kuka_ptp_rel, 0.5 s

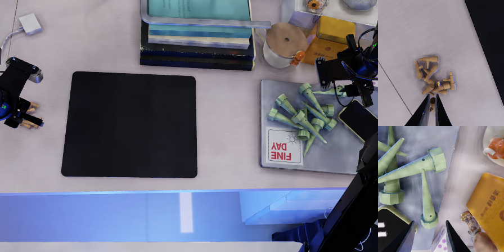R joints -22 125 114 -68 -5 -119, 442 -453 86, 15 1 -99, 98 15 15, 36. L joints -1 96 63 -40 5 23, 347 280 49, 24 -10 -97, -41 -91 0, 7. Camera 1 4 849, 38 -11 -92, -1 -99 11

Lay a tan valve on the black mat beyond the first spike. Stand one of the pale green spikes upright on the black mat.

R: PTP_REL {A1 -2.20, A2 -6.69, A3 -20.21, A4 19.22, A5 -9.93, A6 -2.36}
R: GRIP(31.5)
L: GRIP(0.0)
